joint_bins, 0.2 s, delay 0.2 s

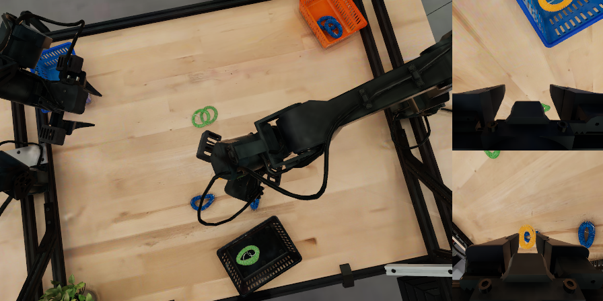R joints 10 110 78 -28 1 -53, -69 5 89, -5 49 -87, -47 -78 -41, 22. L joints 51 67 41 -50 21 72, 120 268 94, -8 -43 -90, 91 -41 11, 62. Camera -130 9 714, 15 -2 -99, -20 -98 -1

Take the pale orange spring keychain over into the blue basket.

116 132 126 154 117 97 0 104 111 107 165 129 81 215
